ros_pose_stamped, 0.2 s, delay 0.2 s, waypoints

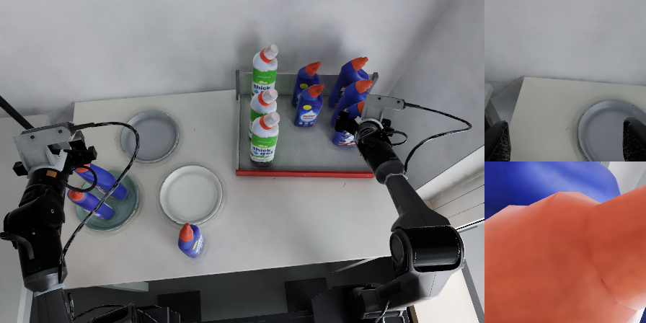R 459 -343 148, 66 -18 -73, -27 -96 -1, 88. L 355 353 346, 87 14 -47, 16 -99 0, 65. Camera 18 12 974, 39 -3 -92, -8 -100 0
right_pose: {position: {x: 0.4587, y: -0.3427, z: 0.1484}, orientation: {x: 0.922, y: -0.131, z: 0.363, w: 0.046}}
right_gripper: {position: 0.0882}
left_pose: {position: {x: 0.3545, y: 0.3525, z: 0.3458}, orientation: {x: -0.854, y: -0.069, z: -0.514, w: 0.040}}
left_gripper: {position: 0.0653}

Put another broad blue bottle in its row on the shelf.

right_pose: {position: {x: 0.4580, y: -0.3430, z: 0.1465}, orientation: {x: 0.924, y: -0.130, z: 0.356, w: 0.049}}
right_gripper: {position: 0.0678}
left_pose: {position: {x: 0.3548, y: 0.3519, z: 0.3465}, orientation: {x: -0.855, y: -0.063, z: -0.513, w: 0.037}}
left_gripper: {position: 0.0665}
